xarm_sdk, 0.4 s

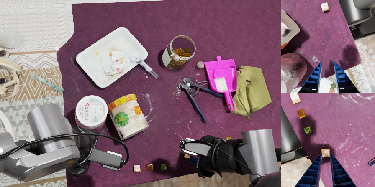R 195 -123 55, 8 24 -97, 95 -30 0, 18. L 203 208 82, -7 -25 -97, -96 28 0, 27. Camera 156 190 859, 30 -18 -94, -5 -98 17
right.set_servo_cartesian([194.9, -122.8, 55.5, -180.0, -14.8, 72.6])
right.set_gripper_position(155)
left.set_servo_cartesian([203.4, 207.9, 82.0, -179.9, -15.1, -106.3])
left.set_gripper_position(229)

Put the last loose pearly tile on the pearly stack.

right.set_servo_cartesian([173.7, -22.9, 49.7, -180.1, -15.1, 84.9])
right.set_gripper_position(95)
left.set_servo_cartesian([223.8, 310.2, 68.1, -180.1, -15.0, -112.7])
left.set_gripper_position(226)
